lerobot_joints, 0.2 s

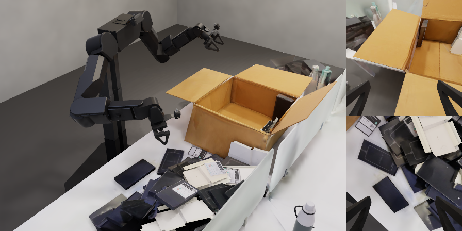R joints -25 58 18 -93 -65 22 88, 522 -398 281, 19 13 -97, 57 -82 0, 99. L joints 8 -37 24 110 43 -6 -71, 543 443 387, 85 0 -53, -1 -100 -1, 99. Torso joints 20. Base. Camera 1039 -1541 1249, -31 76 -56, 93 38 0
{"right_j1.pos": -24.5, "right_j2.pos": 57.6, "right_j3.pos": 18.1, "right_j4.pos": -92.9, "right_j5.pos": -64.8, "right_j6.pos": 21.9, "right_j7.pos": 87.7, "right_grip.pos": 99, "left_j1.pos": 7.9, "left_j2.pos": -37.4, "left_j3.pos": 24.2, "left_j4.pos": 110.3, "left_j5.pos": 43.0, "left_j6.pos": -6.4, "left_j7.pos": -70.9, "left_grip.pos": 99, "t1.pos": 20.0, "forward.pos": 0.0, "left.pos": 0.0, "turn_left.pos": 0.0}

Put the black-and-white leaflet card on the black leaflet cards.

{"right_j1.pos": -24.5, "right_j2.pos": 57.6, "right_j3.pos": 18.1, "right_j4.pos": -92.9, "right_j5.pos": -64.8, "right_j6.pos": 21.9, "right_j7.pos": 87.7, "right_grip.pos": 99, "left_j1.pos": 8.0, "left_j2.pos": -37.4, "left_j3.pos": 24.2, "left_j4.pos": 110.3, "left_j5.pos": 43.0, "left_j6.pos": -6.4, "left_j7.pos": -70.9, "left_grip.pos": 99, "t1.pos": 20.0, "forward.pos": 9.2, "left.pos": 3.4, "turn_left.pos": 0.0}
